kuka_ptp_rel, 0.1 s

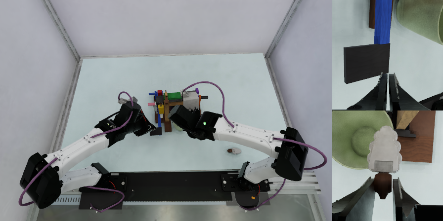R joints 61 81 62 -41 39 42, 231 -72 152, 74 4 -67, 11 -99 7, 14. L joints -39 63 38 -20 0 -59, 219 89 120, 55 -45 -70, 15 -78 61, 0. Camera -185 7 961, 50 2 -87, 0 -100 -3

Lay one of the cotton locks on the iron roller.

R: PTP_REL {A1 -0.17, A2 0.09, A3 0.36, A4 0.39, A5 0.00, A6 -0.19}
R: GRIP(0.0)
